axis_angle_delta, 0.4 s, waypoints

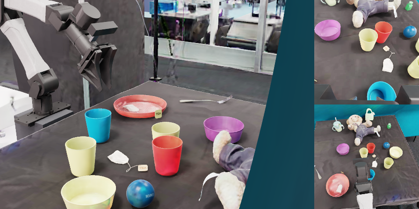R 284 -9 153, 78 -8 -63, -5 -100 7, 36. Camera 1081 -919 568, -52 77 -37, 83 56 0

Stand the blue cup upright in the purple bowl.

position: -1.1 -0.5 -2.4; rotation: -0.83 0.51 -0.22 1.9; gripper: 2.8
